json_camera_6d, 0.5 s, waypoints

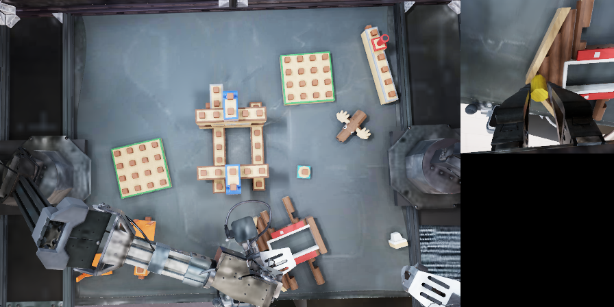R 370 243 649, 1 7 100, 88 48 -4, 57. L 64 257 796, 3 6 100, 93 -38 0, 22. Camera 856, -1 -7 -100
{"right": {"position": [0.370, 0.243, 0.649], "rotation": [0.481, -0.875, 0.058, 0.877, 0.479, -0.044], "gripper": 0.057}, "left": {"position": [0.064, 0.257, 0.796], "rotation": [-0.375, -0.925, 0.067, 0.927, -0.376, -0.003], "gripper": 0.022}}

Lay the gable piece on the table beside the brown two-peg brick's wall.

{"right": {"position": [0.370, 0.243, 0.649], "rotation": [0.480, -0.875, 0.059, 0.877, 0.478, -0.044], "gripper": 0.058}, "left": {"position": [0.064, 0.258, 0.800], "rotation": [-0.370, -0.927, 0.065, 0.929, -0.371, -0.003], "gripper": 0.000}}
